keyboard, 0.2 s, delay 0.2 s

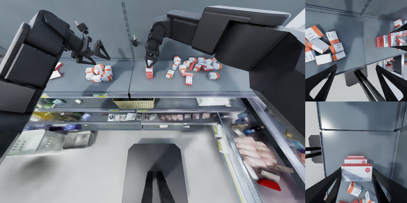R -23 315 453, -28 96 0, -1 -1 100, 67. L -256 258 389, 38 87 32, 92 -36 -13, 99. Base. Camera 409, 0 86 51, 100 0 0

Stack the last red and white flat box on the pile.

R> f2 x5
